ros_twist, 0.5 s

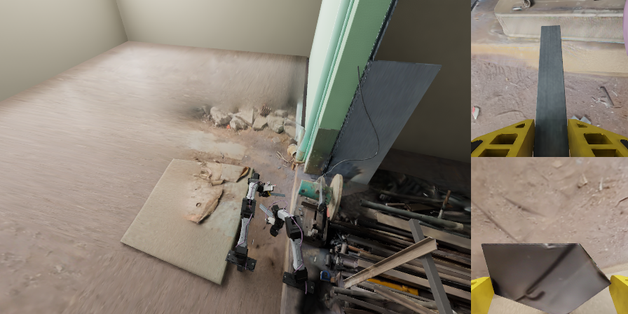R 341 18 98, -5 -4 -100, 97 -24 -4, 86. L 527 149 299, 34 -73 -60, -94 -27 -20, 24. Camera -610 5 1739, 68 26 -68, 36 -93 0

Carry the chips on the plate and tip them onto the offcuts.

right_twist: {linear: {x: -0.069, y: -0.012, z: 0.078}, angular: {x: 0.00, y: 0.00, z: -0.47}}
right_gripper: {position: 0.070}
left_twist: {linear: {x: -0.001, y: -0.123, z: -0.008}, angular: {x: -0.03, y: -0.05, z: -0.32}}
left_gripper: {position: 0.005}
